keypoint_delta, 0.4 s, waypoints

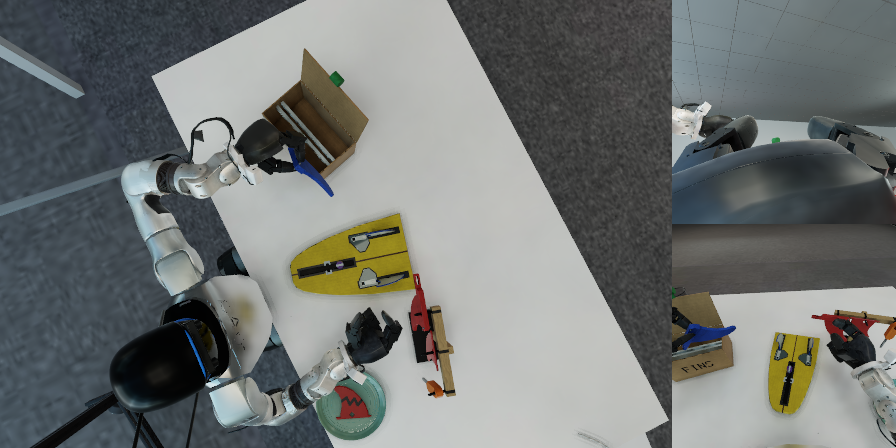R 75 838 -153, -6 -65 76, 99 3 10, 40, tips -25 57 122, -25 111 123, -53 48 55. L -83 825 165, 67 63 -39, 69 -34 63, 11, tips 22 73 119, 27 101 117, 58 47 55. Camera 1049, 0 100 4, 100 0 0

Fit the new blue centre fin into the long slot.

R517476554414570490393533517t500500500i500500500m500500500 L470549473527399464548399477t500500500i500500500m500500500
